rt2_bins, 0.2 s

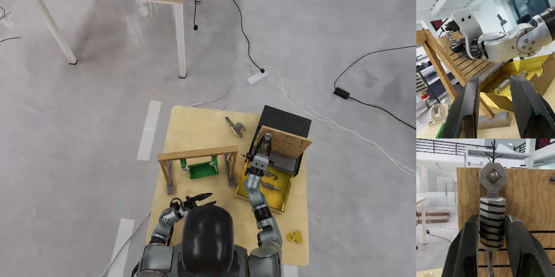R 418 -182 199, 91 -26 32, -27 -96 0, 20. L 203 2 135, 39 -89 24, -74 -46 -49, 26. Camera 9 22 1073, 42 1 -91, 7 -100 2

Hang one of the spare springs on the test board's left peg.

0 128 128 128 128 128 128 255 128 128 128 128 128 128 173
